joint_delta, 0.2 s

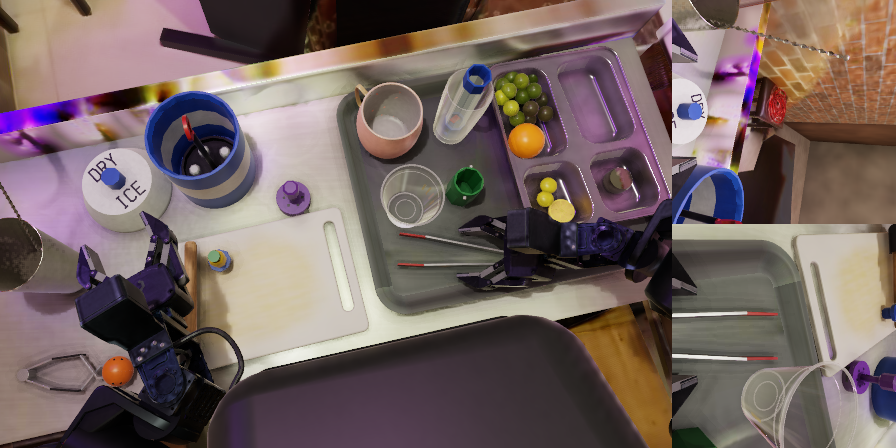R joints 31 -67 17 -122 -19 12 29, 245 -201 25, 20 68 -71, 96 -29 0, 60. L joints 39 31 -17 -147 25 18 59, 327 239 191, 90 33 -29, 34 -94 0, 69. Camera 152 15 821, 22 -4 -98, -20 -98 0

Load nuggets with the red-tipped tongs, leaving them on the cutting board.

R500500500500501500500461 L500500500500500500500501
